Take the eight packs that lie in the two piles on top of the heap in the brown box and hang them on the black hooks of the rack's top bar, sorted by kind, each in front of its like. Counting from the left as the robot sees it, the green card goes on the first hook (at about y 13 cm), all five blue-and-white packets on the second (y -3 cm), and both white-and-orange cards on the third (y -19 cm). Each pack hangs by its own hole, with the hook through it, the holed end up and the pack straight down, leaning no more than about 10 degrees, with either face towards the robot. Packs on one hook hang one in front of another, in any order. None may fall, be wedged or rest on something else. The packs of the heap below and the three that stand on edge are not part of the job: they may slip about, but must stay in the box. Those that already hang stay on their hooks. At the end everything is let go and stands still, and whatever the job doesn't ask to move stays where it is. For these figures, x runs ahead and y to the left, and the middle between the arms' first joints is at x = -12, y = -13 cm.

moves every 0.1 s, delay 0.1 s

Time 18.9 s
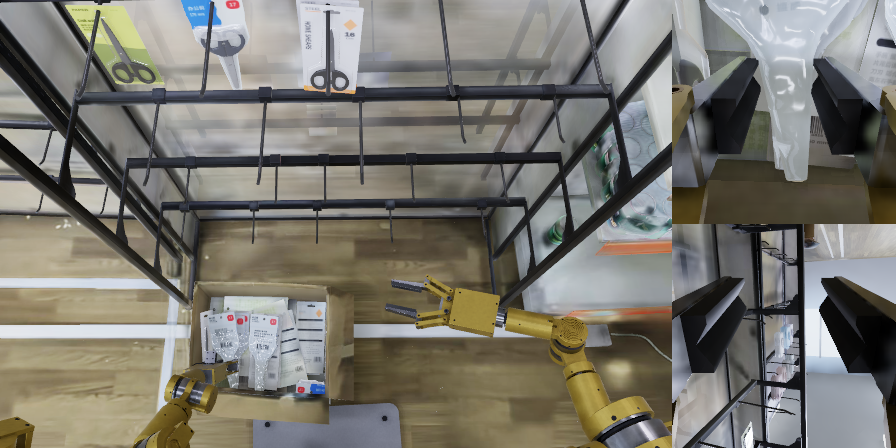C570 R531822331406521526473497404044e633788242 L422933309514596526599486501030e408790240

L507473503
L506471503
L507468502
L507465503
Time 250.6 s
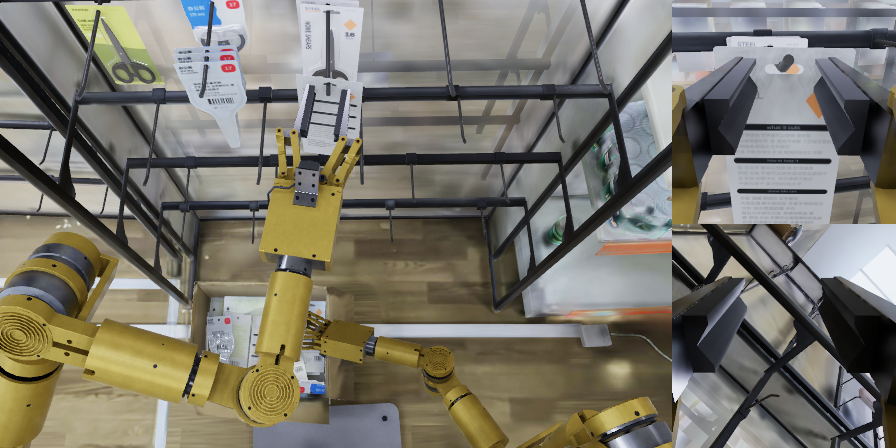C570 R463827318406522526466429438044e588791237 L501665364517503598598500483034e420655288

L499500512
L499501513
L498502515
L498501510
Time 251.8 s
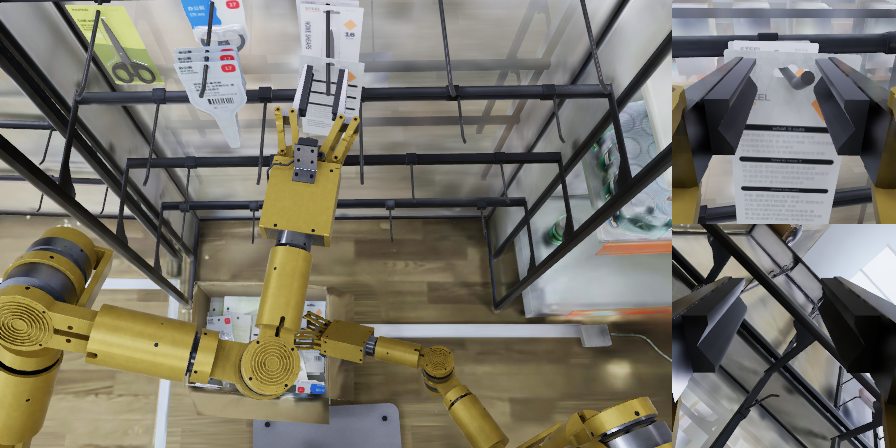C570 R463827318406522526466429438044e588791237 L501664368517503599599500483034e420656289

L503497486
L503497487
L502498492
L499486479
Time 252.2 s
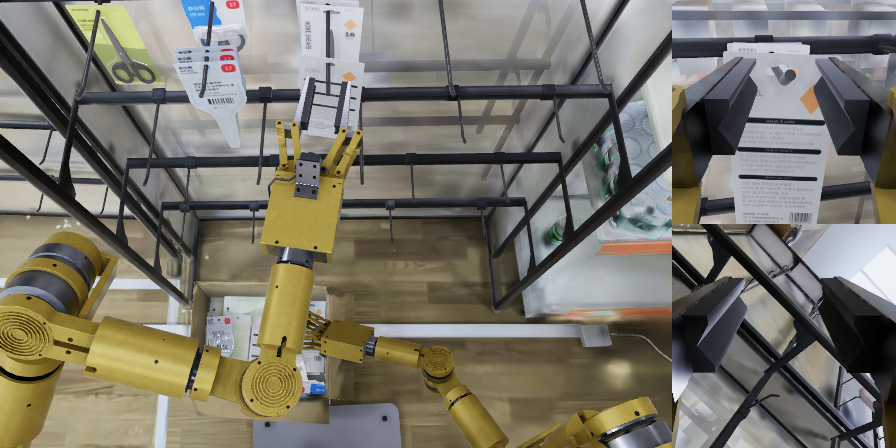C570 R463827318406522526466429438044e588791237 L501663363517503599599500483034e421654286

L495474464
L498480474
L501493492
hold
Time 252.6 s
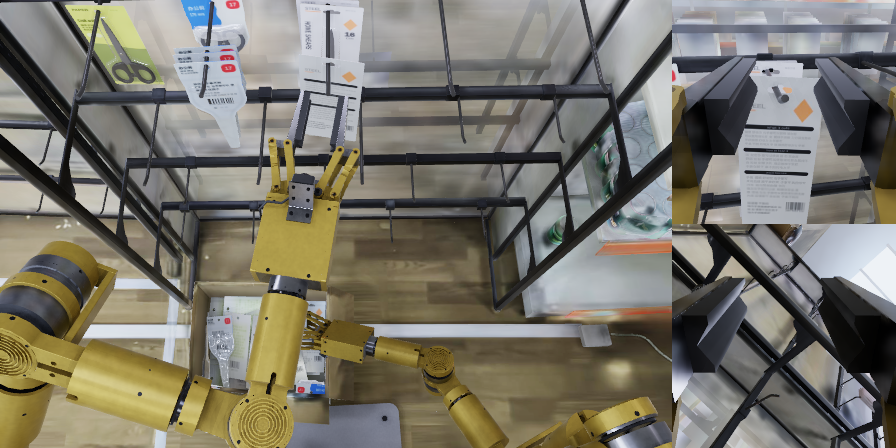C570 R463827318406522526466429438044e589791237 L500656354517503598599499483034e420651282

hold
R506502502501500500500e504501500
R523508506505499498500e514503501
R544515512510499496500e527504502
R564518519514498495500e539505503
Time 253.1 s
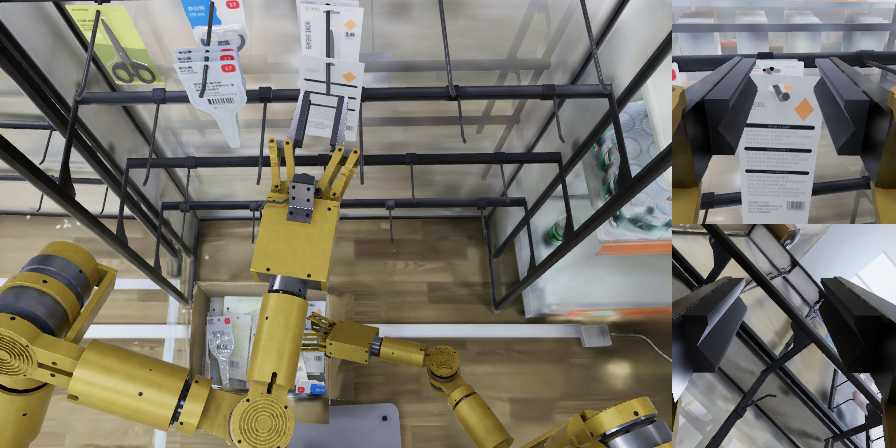C570 R471830319406522526466435432044e595791238 L500657354517503599599499483034e420651282

R577516520518497494500e547503504
R585508523522497493500e553501505
R586499521523496492500e556497506
R582490518524494493500e555494508
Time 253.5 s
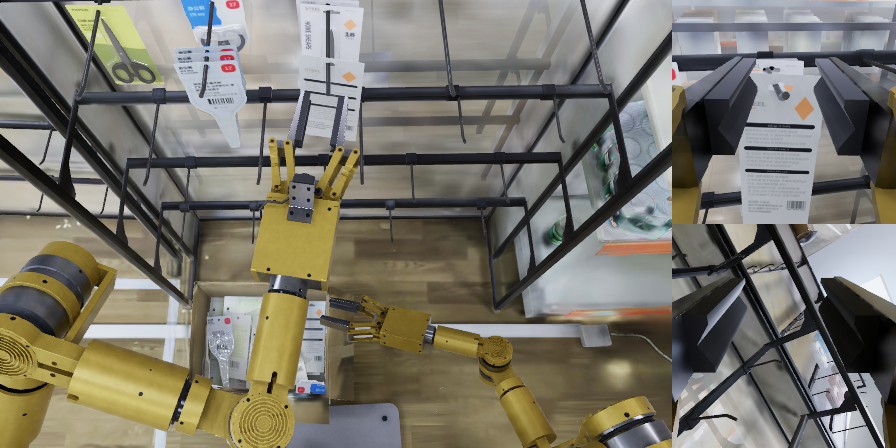C570 R504831327407522528465462414044e613792239 L500657354517503599599500483034e420651282

R572484514524494494500e550491509
R559481511521494494500e543490508
R543483506516495495500e532491507
R525489504511497497500e520494505
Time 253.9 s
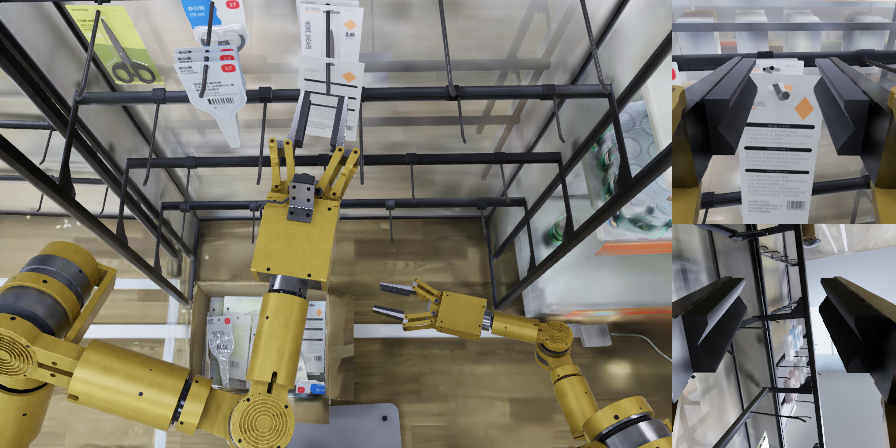C570 R529823332406521527471495404044e630789241 L500657354517503599599499483034e420651282

R510497501504499499500e508497502
R502500500
hold
hold
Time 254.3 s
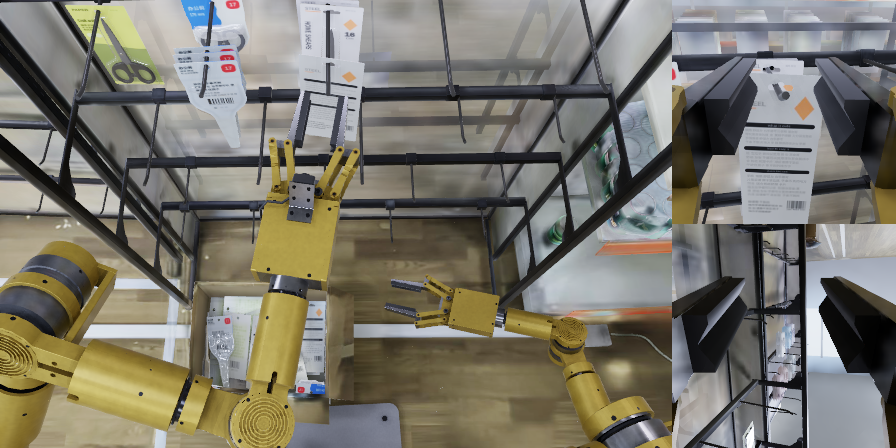C570 R531822332406520527472497404044e633788242 L500657354517503598599500483034e420651283

hold
L501504500499501501500e499501502
L506516500496503504500e499506509
L511533500493506508500e499513517
L516550499489509511500e498521526
L518562496487512513500e497529532
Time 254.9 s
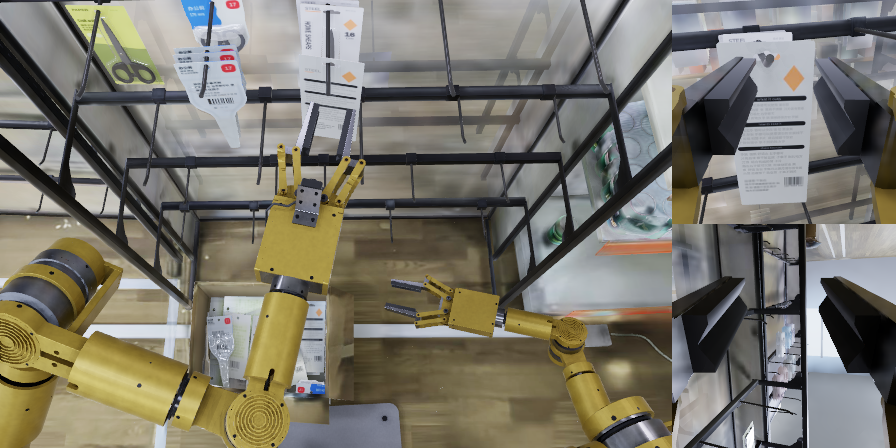C570 R531822332406520527472497404044e633788242 L504669354524514596596509475034e420656288

L520570492485514514500e496537536
L520573487484517514500e495545538
L518574482484519513500e493553539
L514571479484520511500e491559536
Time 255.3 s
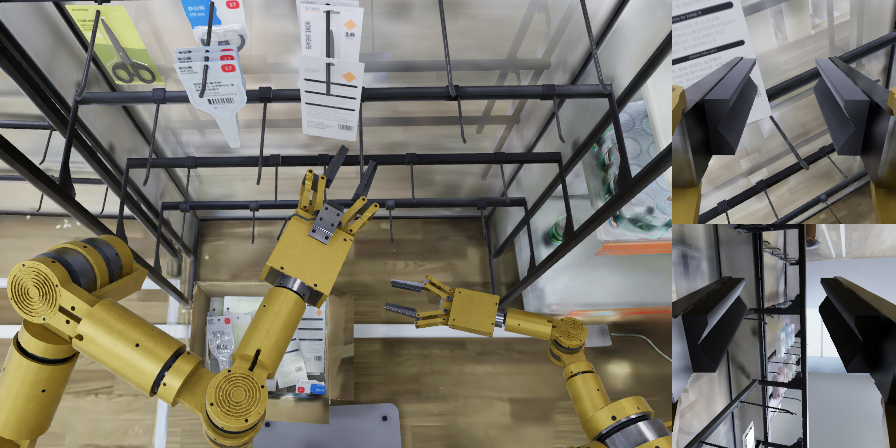C570 R531822332406520527472497404044e633788242 L513697348540539583583522449034e418673302

L511566477485521509500e490565532
L508560477486520506500e488569526
L503554479487519503500e487570520
L499547481489518501500e486569513
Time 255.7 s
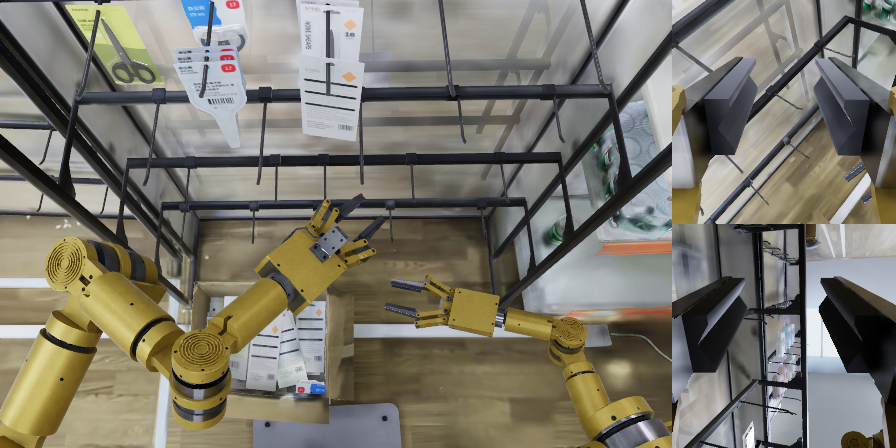C570 R531822332406520527472497404044e633788242 L516723337558559556558518421034e413702313

L495541485491515500500e486566507
L493535489493512499500e488559501
L491529492494509498500e488552497
L491524495495507498500e490543496
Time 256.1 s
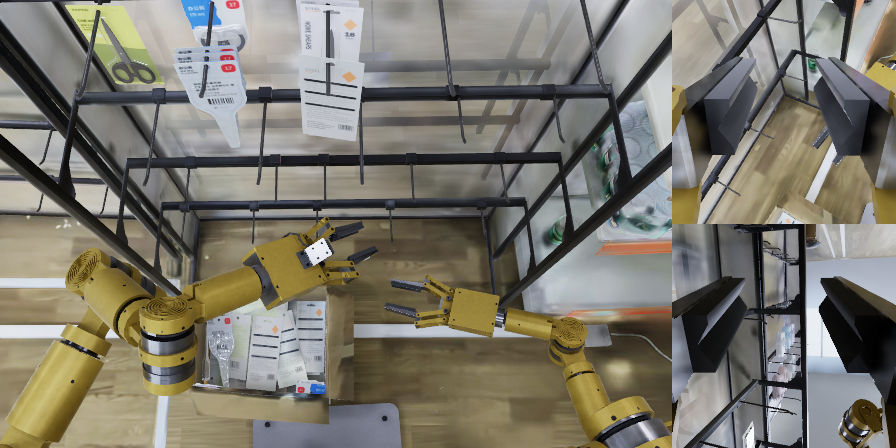C570 R531822332406520527472497404044e633788242 L514734333567562541544511411034e409722315

L493518497497505498500e492532495
L495511498498502499500e495519497
L497505499e498507499
hold
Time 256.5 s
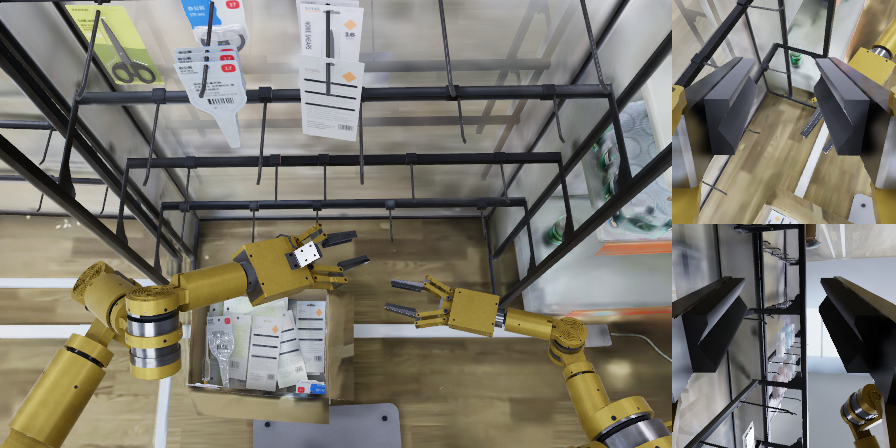C570 R531822332406520527472497404044e633788242 L512739332569562536540508409034e407732314

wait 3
L499503501e498503500
L497512505499501501500e495510498
L492525511498501502500e491520496
L486538515498501503500e486530493
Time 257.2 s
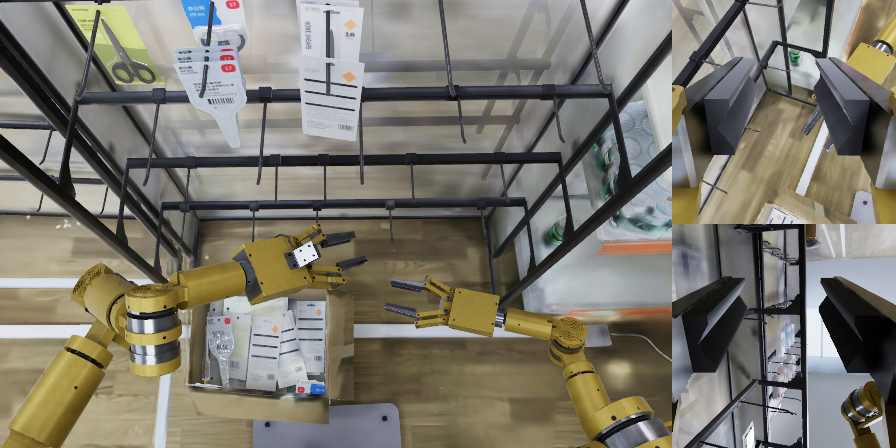C570 R531822332406520527472497404044e633788242 L510746334569564534538509408034e403739312

L480552518497501505500e482538489
L474566518496502506500e478544484
L468579516496502508500e474549478
L460591512495502509500e470551472
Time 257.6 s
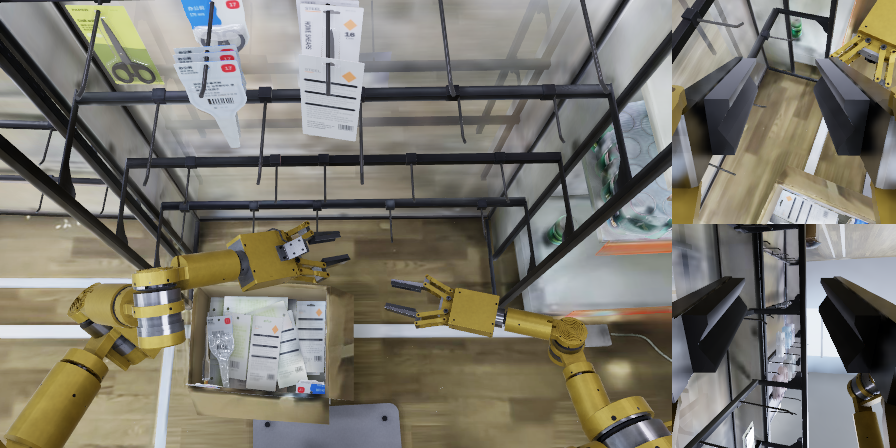C570 R531822332406520527472497404044e633788242 L499773342564571530533510406034e394755305

L453600505495503510500e467551465
L444608496495504512500e464550458
L437613485495505513500e462546453
L432614473494506514500e461540448
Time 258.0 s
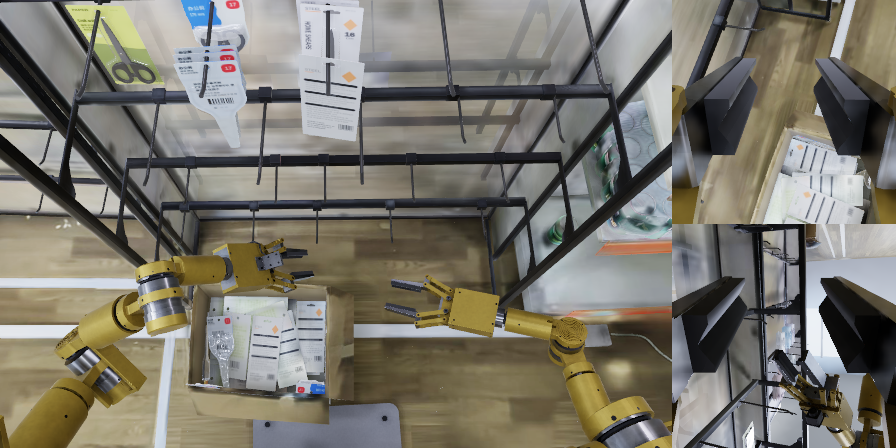C570 R531822332406520527472497404044e633788242 L477815340553582522522511403034e380774288

L425613462494508515500e461534445
L422607452494509515500e461527443
L419599443493509515500e462520443
L420588438493510514500e464513446
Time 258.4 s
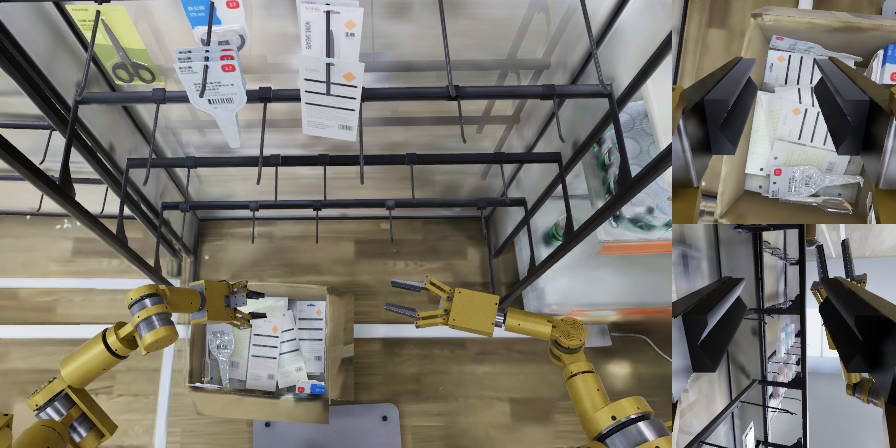C570 R531822332406520527472497404044e633788242 L449852325539592511507509401034e366783270

L423575436493511513500e467507449
L428563437494511512500e470502455
L437550442494510510500e474499461
L447537450495508509500e480497469
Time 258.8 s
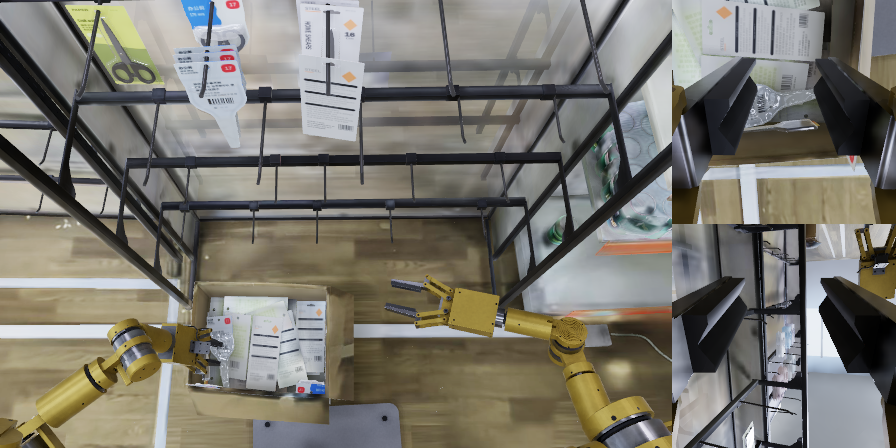C570 R531822332406520527472497404044e633788242 L420878301524597499489502401034e354786253

L461525463496506506500e485497477
L477515477497504503500e491498486
L490506490e496499494
L497501497
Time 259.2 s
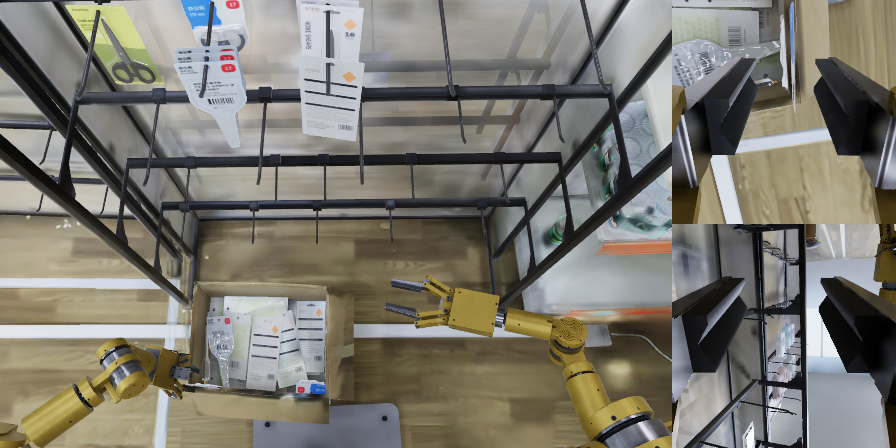C570 R531822332406520527472497404044e633788242 L409885292518598494483497402034e349785246

hold
hold
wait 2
L501506499
L503512499501499501500
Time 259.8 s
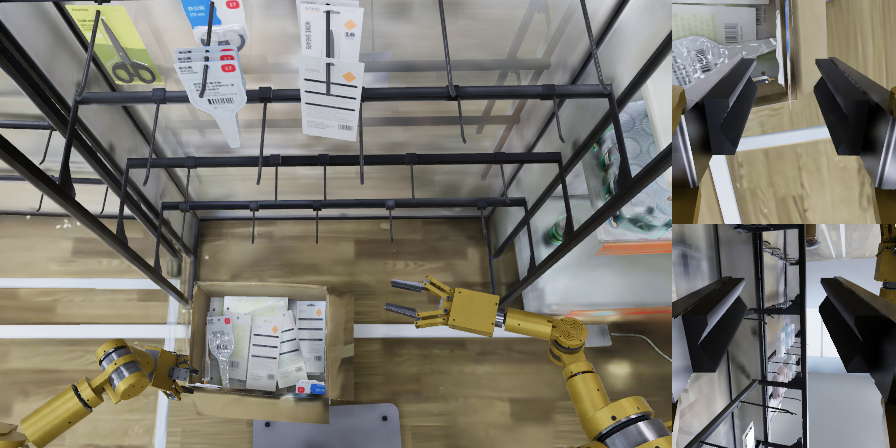C570 R531822332406520527472497404044e633788242 L409886292518598495483498401034e349785245

L503514498
L504512496
L503512497500499501500
L503514498
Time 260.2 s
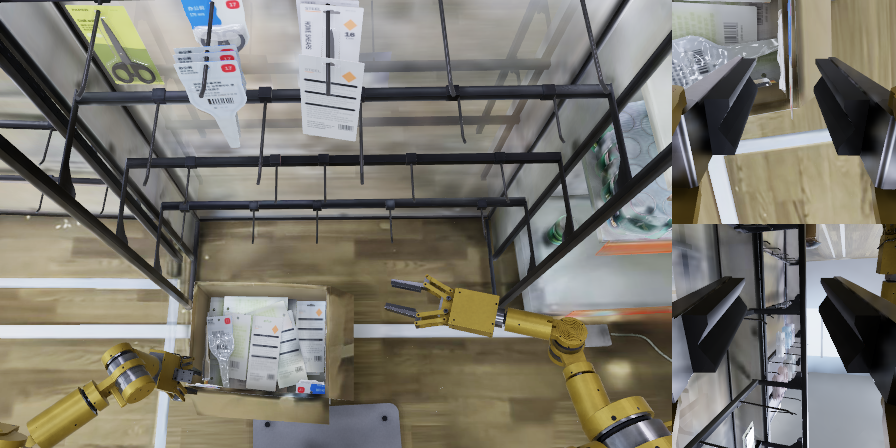C570 R531822332406520527472497404044e633788242 L410891291517599496484498401034e351786244

L504514497500499500500
L502512498
L502512498500499500486
L502513499500499501486
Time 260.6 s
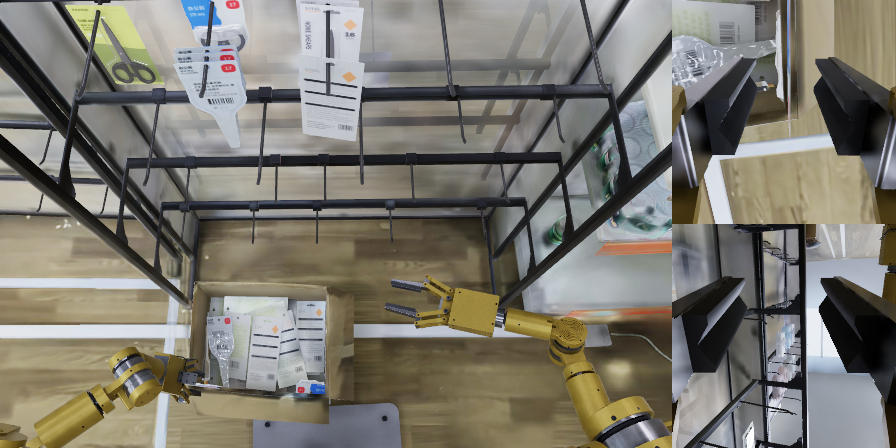C570 R531822332406520527472497404044e633788242 L411896291517599496486499401029e353787243

L502509498500500501491
L502503499500500500480
L500500500500500500480
L500500500500500500491
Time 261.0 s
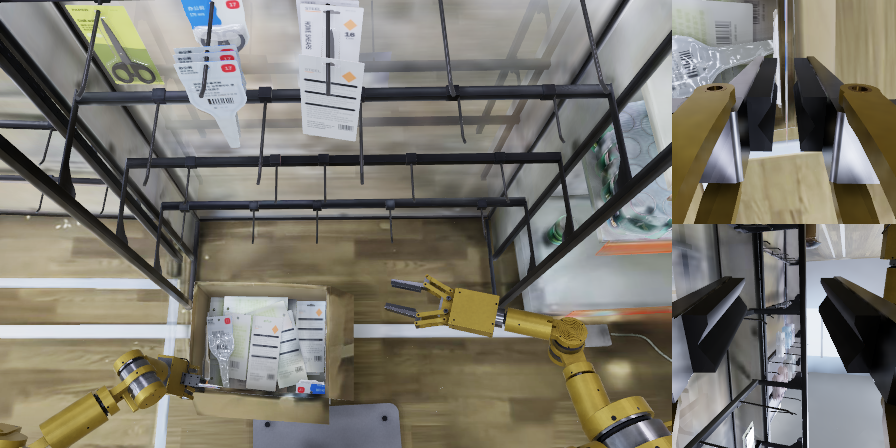C570 R531822332406520527472497404044e633788242 L412898290516599496486499401002e354787243

hold
hold
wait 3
L499494500
L499488501
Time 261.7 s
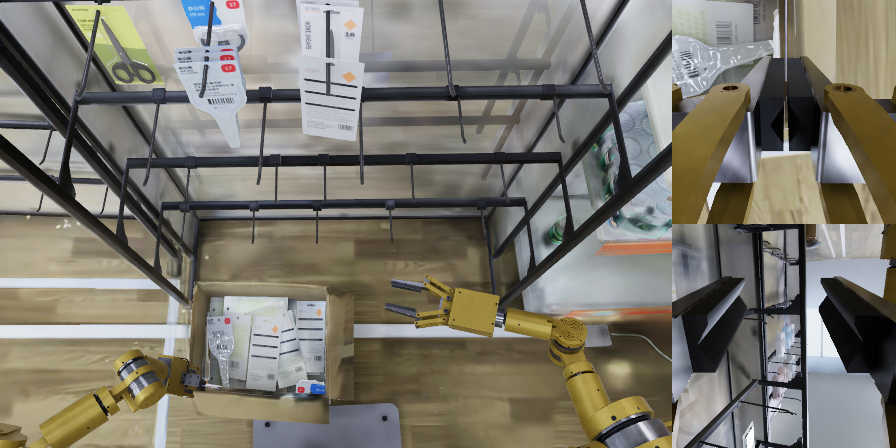C570 R531822332406520527472497404044e633788242 L412898290516599496486499401002e354787243

L499474503
L498462504
L498457506
L498457506
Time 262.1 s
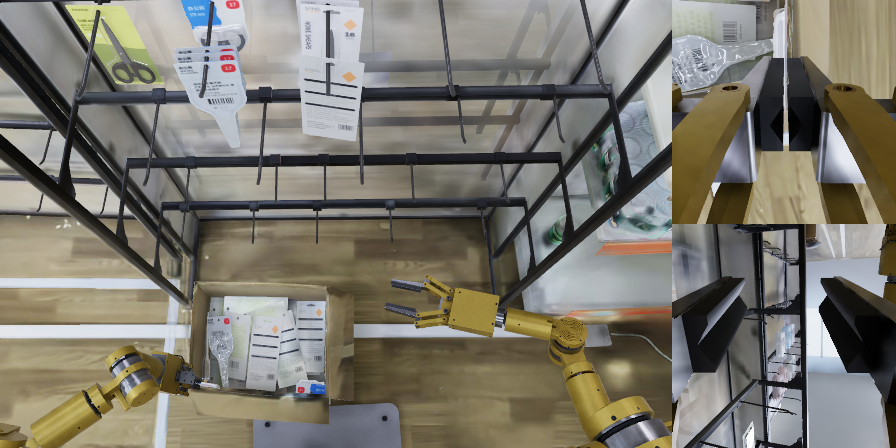C570 R531822332406520527472497404044e633788242 L410884291515599496486498401002e351786244

L499456506
L499456506
L500474506
L501492504
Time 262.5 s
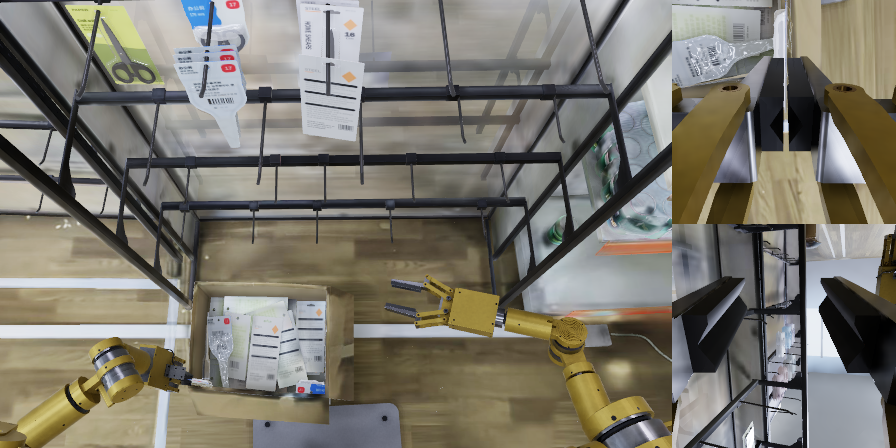C570 R531822332406520527472497404044e633788242 L409869292515599496486498401002e350785247

hold
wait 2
L501503506500499500499e503501503
L504510521501496502499e511503511
L506517539503492504499e521505521
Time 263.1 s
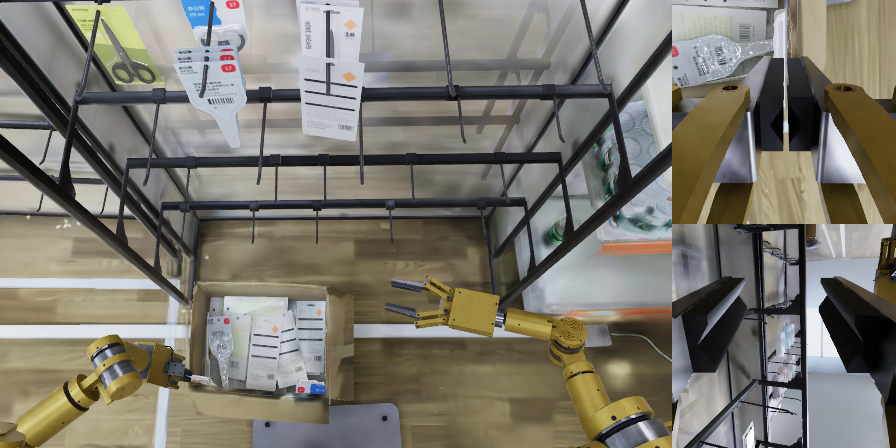C570 R531822332406520527472497404044e633788242 L410871296515599497489498401002e352786250

L509520553505489505499e529505528
L510519560505488506499e535503533
L510515562506490506499e537500536
L510510558506491506499e534497533
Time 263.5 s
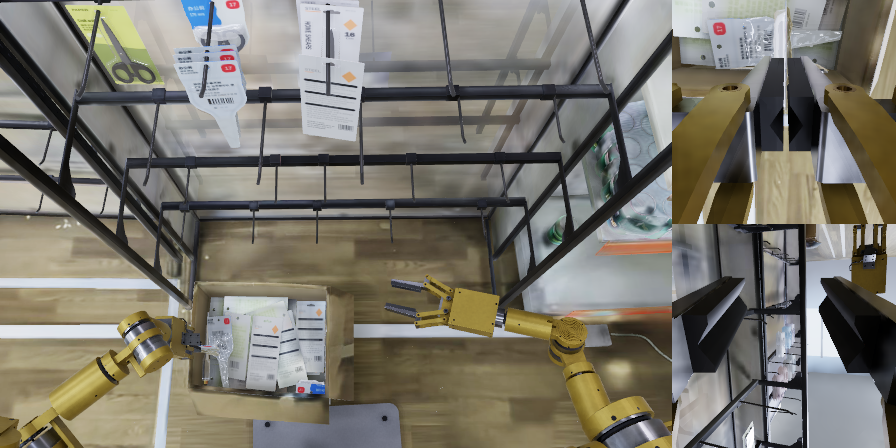C570 R531822332406520527472497404044e633788242 L413879319506600506505506400002e363787260

L507506546505493505499e528496527
L506501530504496503499e518497517
L503500512e508498507
L501500503
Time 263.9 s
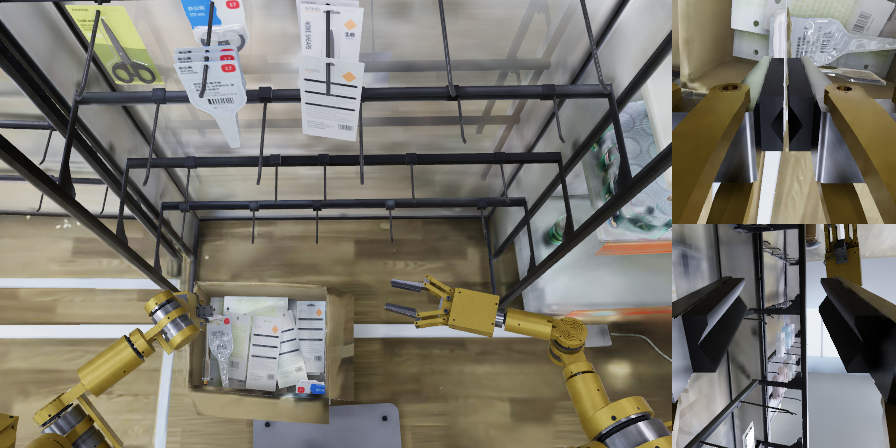C570 R531822332406520527472497404044e633788242 L415881332500599512512512401002e372786268

hold
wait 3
L500501500499501500499
L500502500
L499502501500501500499
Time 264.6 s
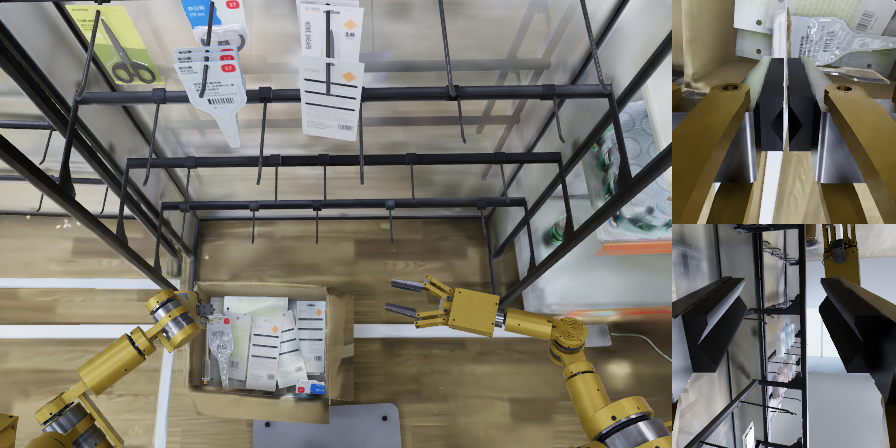C570 R531822332406520527472497404044e633788242 L415881332500599512511512401002e372786269

L499502500500502500499
L499502499
L499503499
L499503499
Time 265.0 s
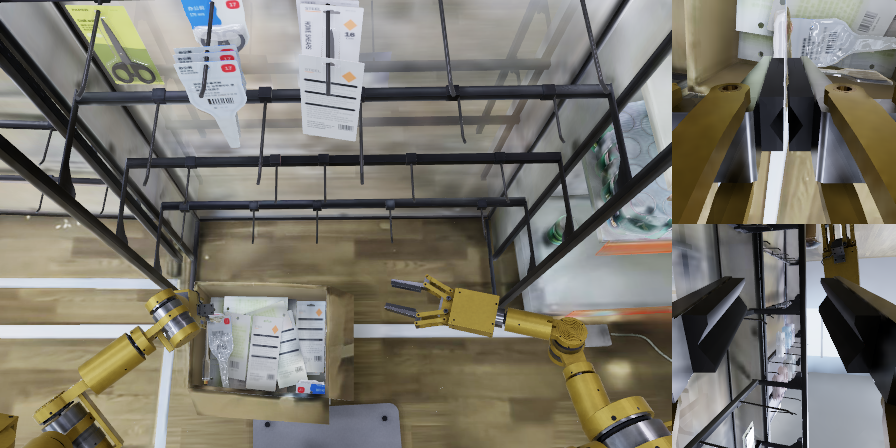C570 R531822332406520527472497404044e633788242 L415881333500599512510512401002e372786269

L500503499
L500503500500501500499
L500500500
L500500500
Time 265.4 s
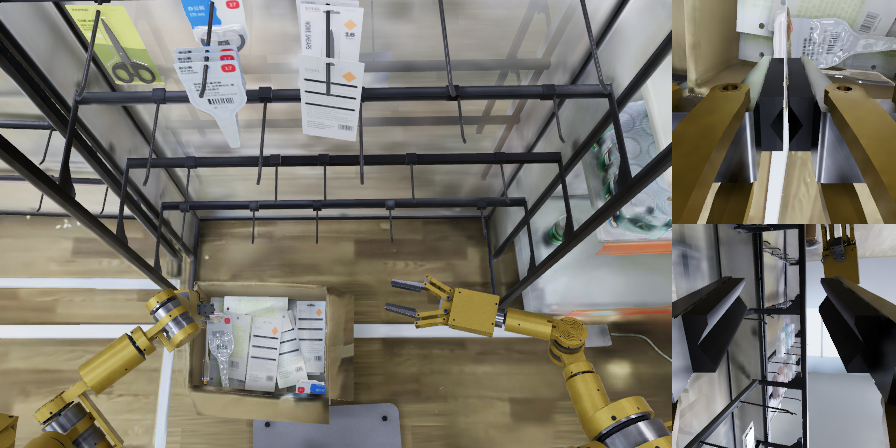C570 R531822332406520527472497404044e633788242 L415882333501599512509512401002e372786269

hold
hold
L499498500
L498495502
L498494508
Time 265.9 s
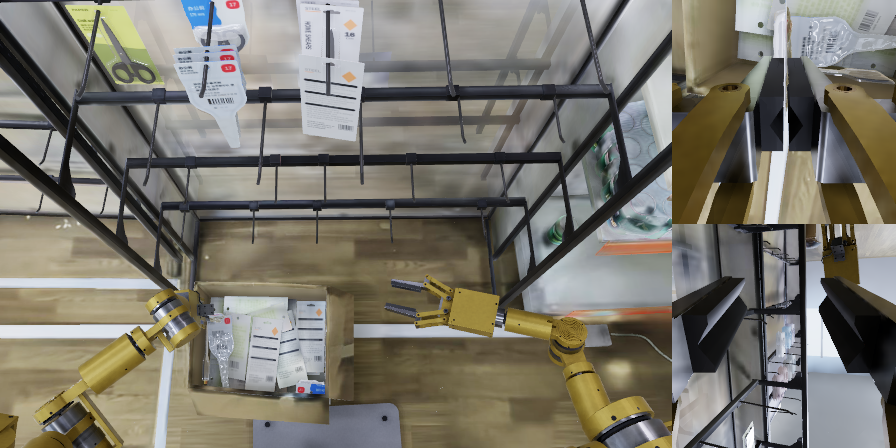C570 R531822332406520527472497404044e633788242 L415882332500599512509512401002e372785269

L499494512
L499494515
L499496513
L499499510
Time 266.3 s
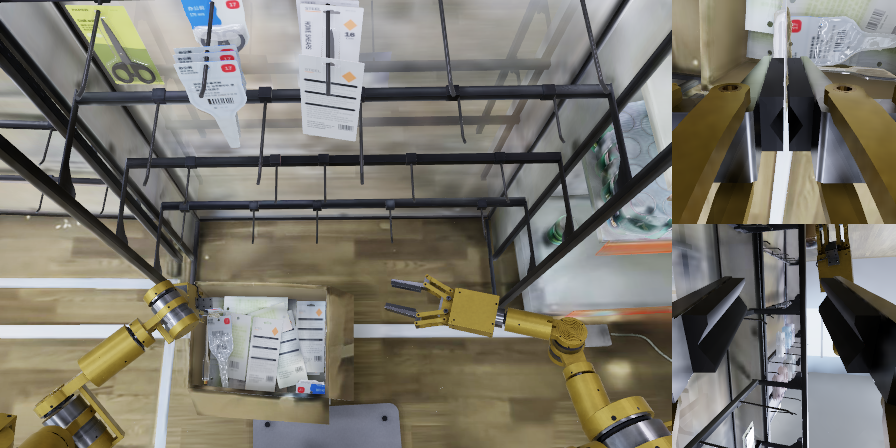C570 R531822332406520527472497404044e633788242 L414880338500599512509512401002e373784273

L499502508
L500505505
L500507502
L500506496
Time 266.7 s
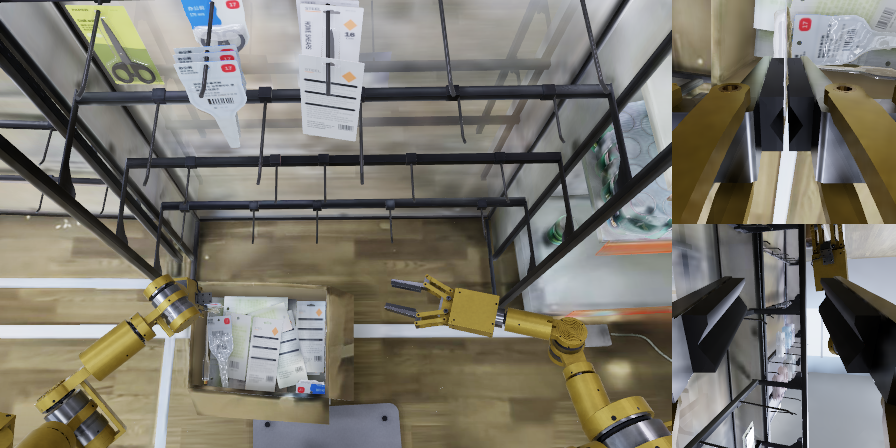C570 R531822332406520527472497404044e633788242 L414881340500599512509512401002e373784273

L501504491
L502504488
L502504488
L501504489
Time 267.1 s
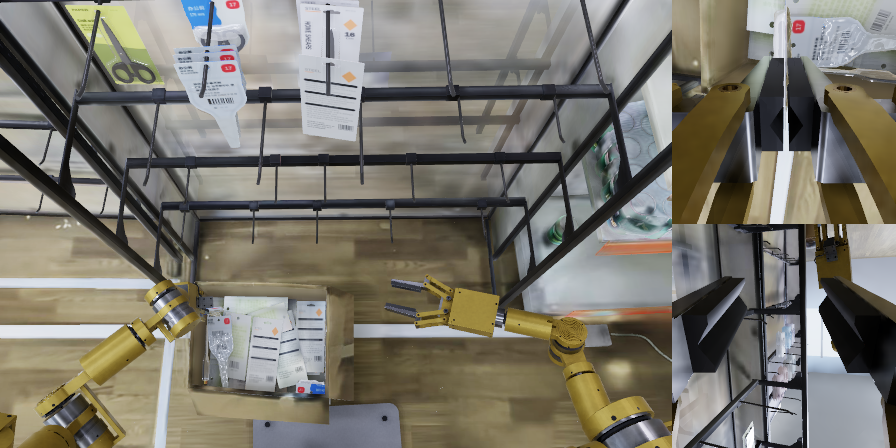C570 R531822332406520527472497404044e633788242 L414883337500599513509513401002e373785271

L501504492
L501500494
L501496496
L501495495
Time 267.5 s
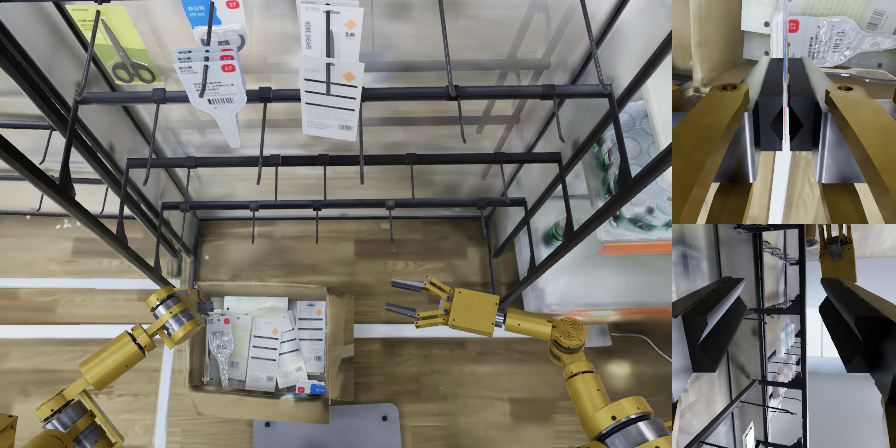C570 R531822332406520527472497404044e633788242 L415882335500599513509513401002e372785269

L501496494
L501499493
L501502494
L500503494
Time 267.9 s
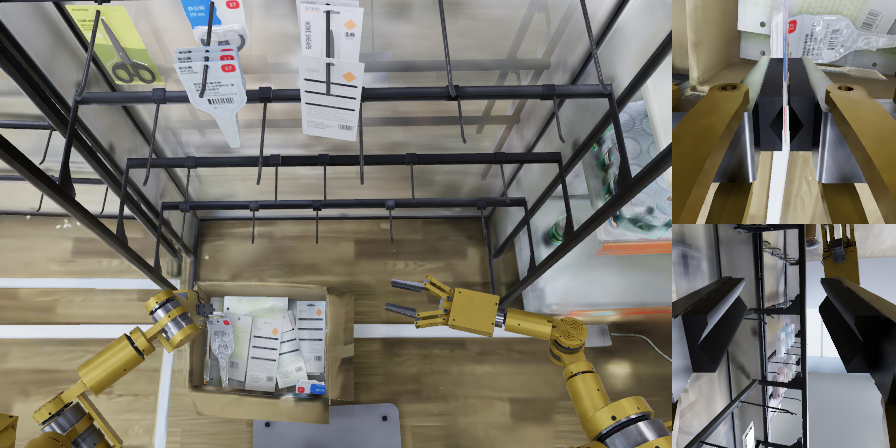C570 R531822332406520527472497404044e633788242 L415882332500599512509512401002e372786268

L501502495
L501501495
L501501497
L501502498
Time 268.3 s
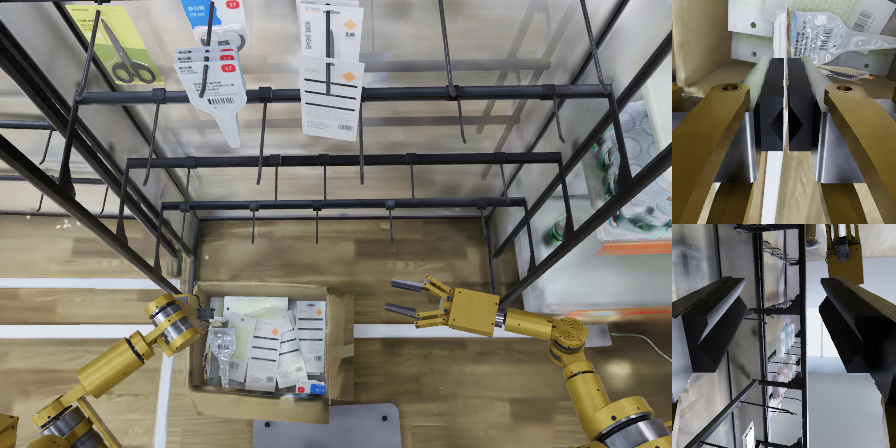C570 R531822332406520527472497404044e633788242 L415882330501599512509512401002e371786267

L501502498
L500502497
L500502497
L500502498
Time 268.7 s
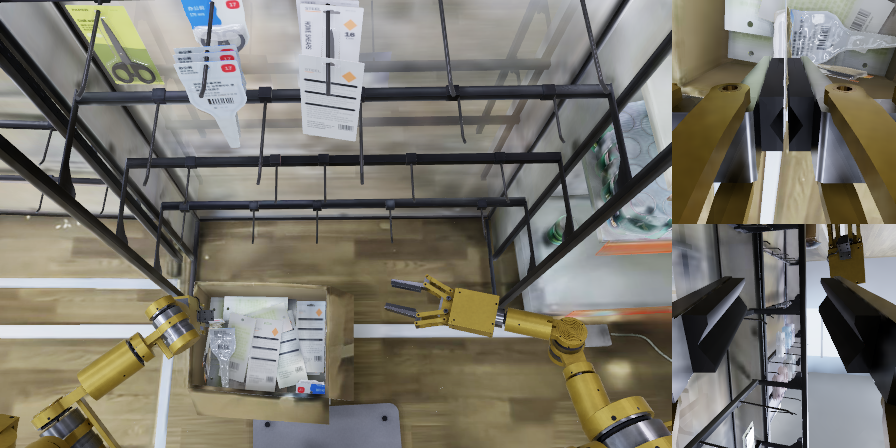C570 R531822332406520527472497404044e633788242 L415883329500599512509512401002e371786266

L501502498
L501501498
L500502498
L500502498
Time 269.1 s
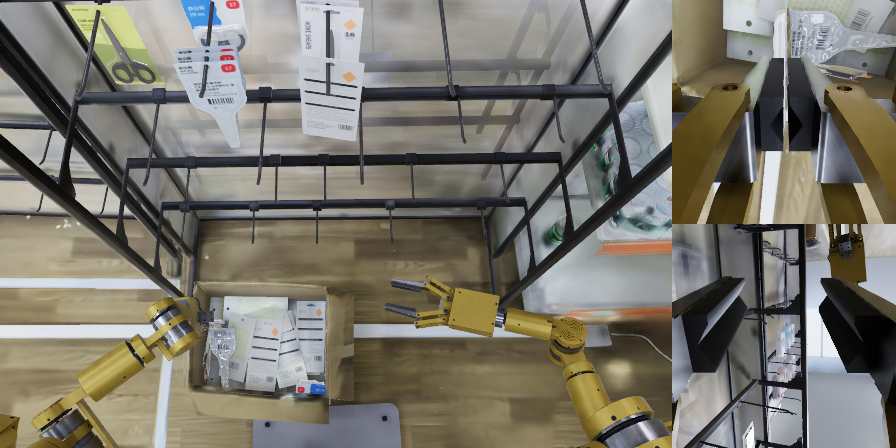C570 R531822332406520527472497404044e633788242 L415884329500599512509512401002e371787266

L501501498
L500502499
L500502499
L500502499
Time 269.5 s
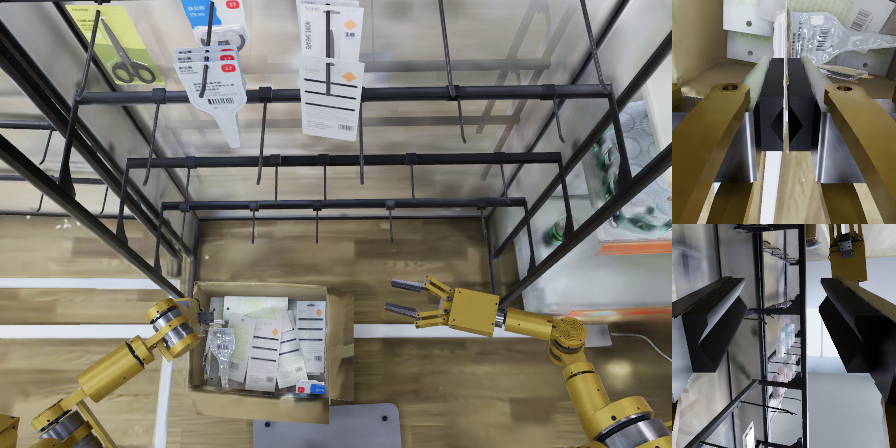C570 R531822332406520527472497404044e633788242 L415884329500599512509512401002e371787265

L501503500
L500502500
hold
hold
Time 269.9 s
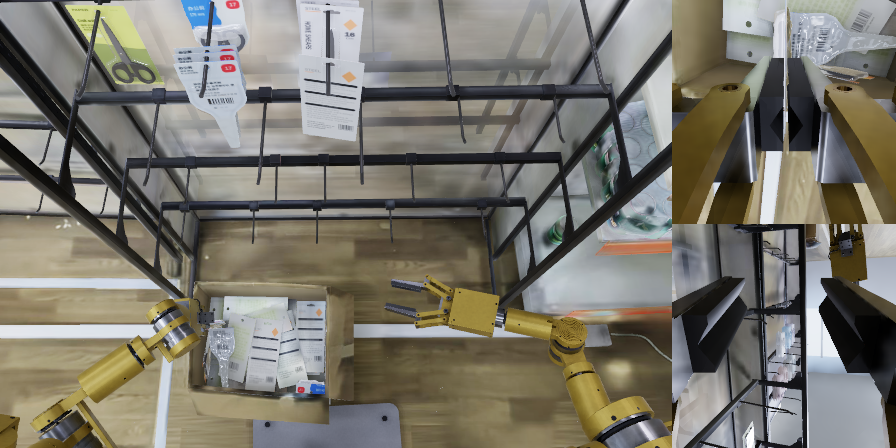C570 R531822332406520527472497404044e633788242 L415885329500599512509512401002e371787265

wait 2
L500501500
L501502501
L500502502
L500502501
L501502501500501500499
L501502501
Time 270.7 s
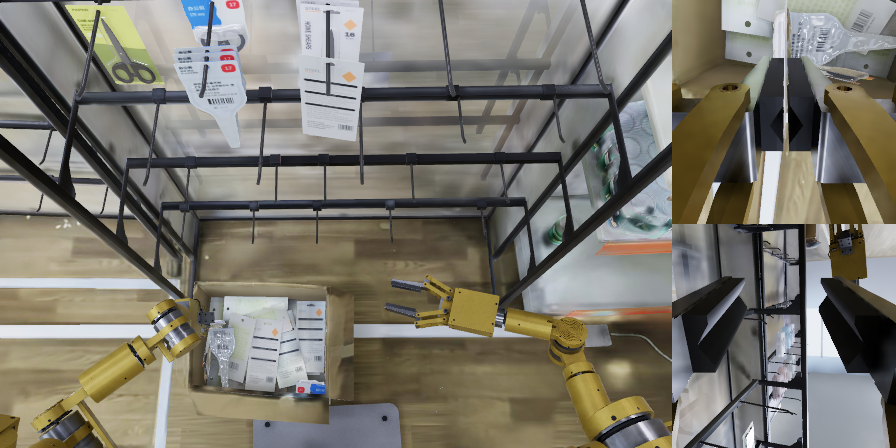C570 R531822332406521527472497404044e633788242 L415886329500599512508512401002e371787265

L500502501
L500502501
L500502502
L501502502
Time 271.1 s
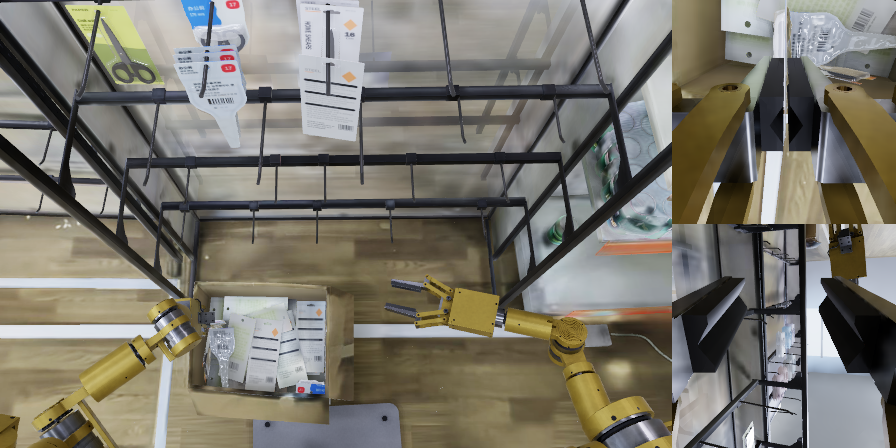C570 R531822332406521527472497404044e633788242 L415887329500599512508512401002e372787266

hold
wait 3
L501499498500501500499
L501499496
L501501494
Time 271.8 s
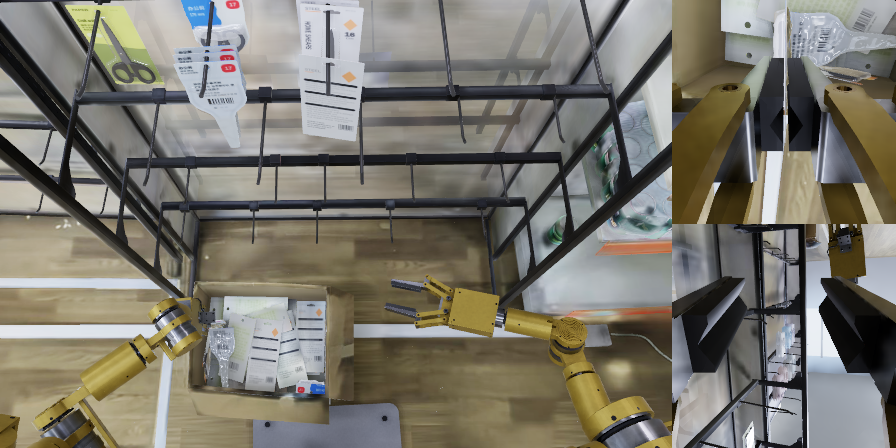C570 R531822332406521527472497404044e633788242 L416887329501599512508512401002e372787265

L501502492
L501504489
L501504487
L500502491
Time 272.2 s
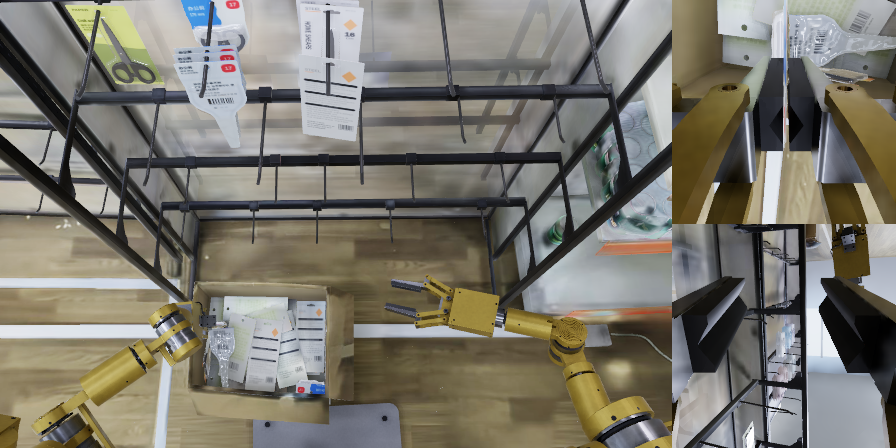C570 R531822332406521527472497404044e633788242 L416887326501599513507513401003e371787264

L500500496500501500498
L500496498
L499495496
L500493495
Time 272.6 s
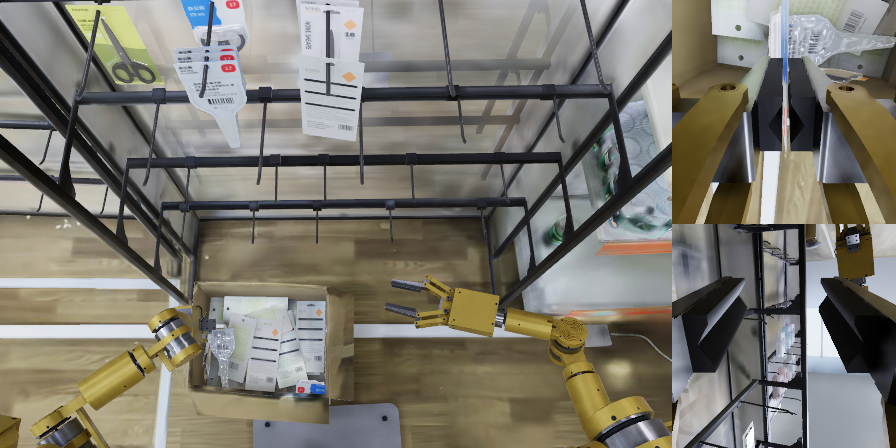C570 R531822332406521527472497404044e633788242 L416886325501599513506513401003e370788262

L501491495
L501490494499501500498
L502489493
L502488493500501500498
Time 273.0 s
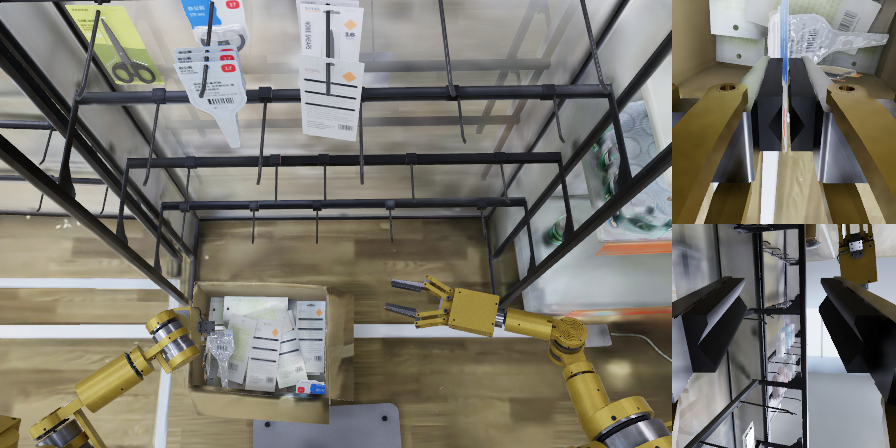C570 R531822332406521527472497404044e633788242 L416881323501599512505512401003e369788261

L502488491
L501484490499502499498
L501480489497503498498
L501478491496502498497
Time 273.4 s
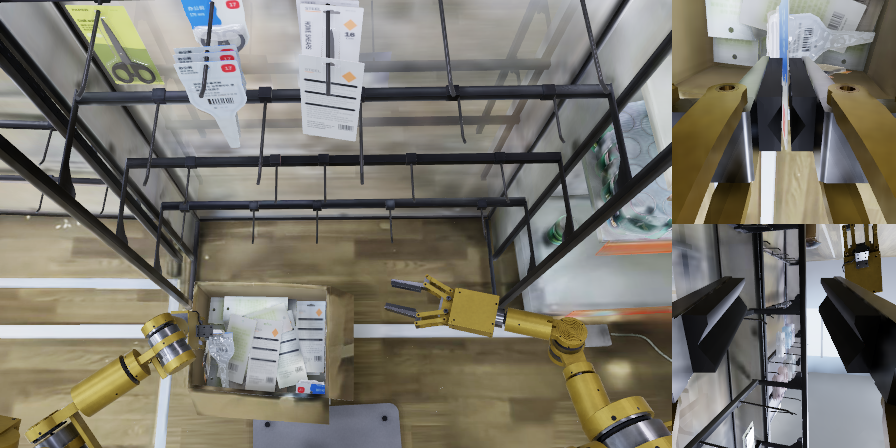C570 R531822332406521527472497404044e633788242 L416875319502599510502510401004e368788261

L500478493495502498497
L499480495495501498497
L497482496495500498497
L496484498495501498500
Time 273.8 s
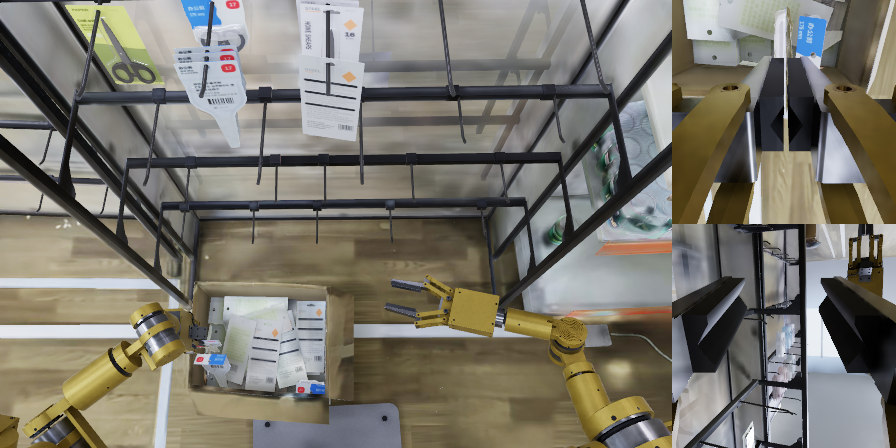C570 R531822332406521527472497404044e633788242 L416868314504600501501501400002e367787264

L495486499495501498500
L495488498495500498500
L495489497495501498499
L495491495495501499499
